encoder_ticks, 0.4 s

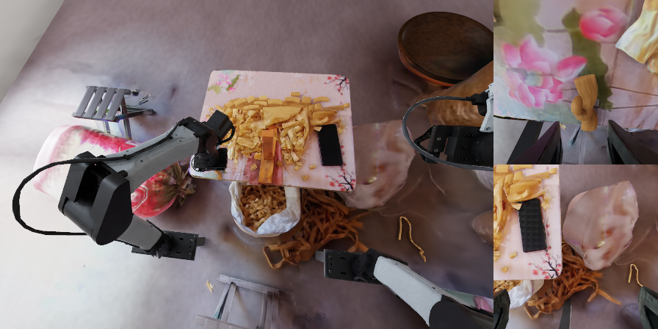R joints -14 76 99 -85 -6 -11, 271 -356 323, 49 -1 -87, -1 -100 1, 98. L joints -27 101 65 -55 0 -33, 267 175 47, -2 1 -100, 11 -99 -1, 37. Camera 55 5 731, 32 9 -94, 11 -99 -5
1894,2912,3178,1086,1980,1918,98,1741,3197,2784,1424,2045,1670,37

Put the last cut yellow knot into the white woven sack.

1894,2912,3178,1086,1980,1918,98,1739,3217,2752,1476,2044,1625,37
